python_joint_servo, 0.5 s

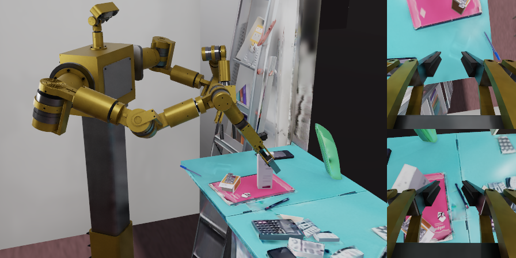R joints -18 79 62 -45 36 75 -8, 724 -100 138, 49 33 -80, 57 -82 1, 49. L joints 14 76 -40 -91 -66 108 -19, 475 164 129, 17 -30 -94, -86 -51 0, 46. Camera 983 -1676 860, -32 88 -34, 94 34 0
right.servo_j([-0.316, 1.371, 1.077, -0.786, 0.628, 1.312, -0.147])
right.gripper.move(0.049)
left.servo_j([0.245, 1.328, -0.692, -1.580, -1.147, 1.877, -0.328])
left.gripper.move(0.046)

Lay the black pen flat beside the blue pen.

right.servo_j([-0.398, 1.331, 1.120, -0.660, 0.677, 1.162, -0.322])
right.gripper.move(0.048)
